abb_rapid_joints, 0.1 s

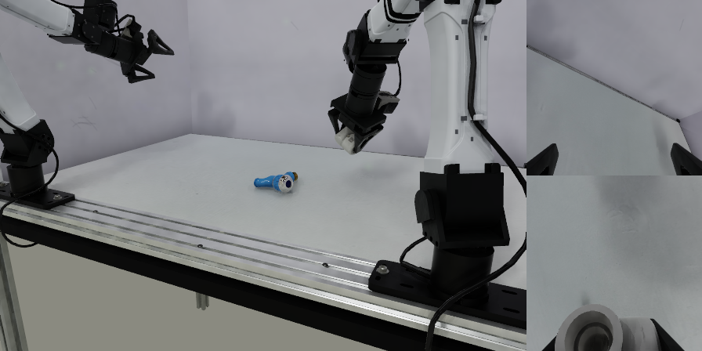R joints 33 103 74 -29 -1 58, 381 -159 111, 44 29 -85, -33 -83 -45, 56. L joints 5 68 49 0 22 -35, 395 372 269, 91 -30 -30, -4 -77 64, 94. Camera -486 -391 294, 85 44 -29, 46 -89 0
T_ROB_R: MoveAbsJ [32.6,103.0,74.4,-29.4,-0.7,58.3], vmax, fine, tool0;
T_ROB_R: g_MoveTo 56.3;
T_ROB_L: MoveAbsJ [4.8,68.4,48.9,0.4,21.9,-34.8], vmax, fine, tool0;
T_ROB_L: g_MoveTo 94.0;

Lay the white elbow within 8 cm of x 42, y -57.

T_ROB_R: MoveAbsJ [30.7,107.9,80.7,-40.3,-0.7,70.7], vmax, fine, tool0;
T_ROB_R: g_MoveTo 16.2;
